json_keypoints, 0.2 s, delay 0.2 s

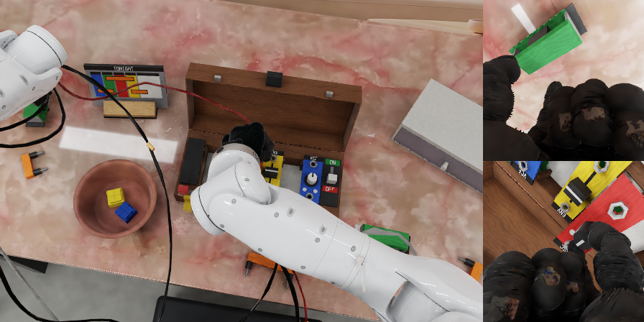R 436 13 110, 0 0 -100, -100 2 0, 18, tips 15 -129 196, 10 -162 195, 8 -122 129, 21 -120 123, 31 -118 111. L 529 501 101, 37 -14 -92, -14 97 -20, 45, tips -16 114 192, -14 174 195, -1 122 126, 9 123 120, 18 125 101. Camera 85 -24 957, 38 6 -93, 15 -99 0
{"right": {"points": [435.7, 12.2, 230.2, 455.4, 12.4, 110.3, 417.0, 13.0, 110.1], "thumb": [15.4, -128.9, 196.5], "index": [10.0, -162.1, 195.0], "middle": [8.2, -121.7, 129.4], "ring": [21.3, -120.3, 123.3], "little": [31.5, -117.7, 111.0]}, "left": {"points": [484.6, 517.9, 211.0, 524.5, 532.6, 94.1, 533.4, 469.3, 107.4], "thumb": [-15.9, 114.0, 191.5], "index": [-14.3, 174.3, 194.7], "middle": [-0.9, 122.0, 125.6], "ring": [8.8, 123.0, 119.9], "little": [17.8, 124.8, 100.5]}}

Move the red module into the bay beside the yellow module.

{"right": {"points": [436.7, 14.4, 226.8, 447.4, 14.6, 106.4, 418.8, 15.0, 107.3], "thumb": [15.0, -129.6, 196.1], "index": [9.8, -162.6, 195.3], "ring": [21.2, -120.3, 123.1]}, "left": {"points": [484.9, 517.6, 211.1, 524.5, 533.4, 94.0, 533.7, 467.9, 107.7], "thumb": [-15.8, 114.0, 191.5], "index": [-14.2, 174.2, 194.6], "little": [17.8, 124.9, 100.5]}}
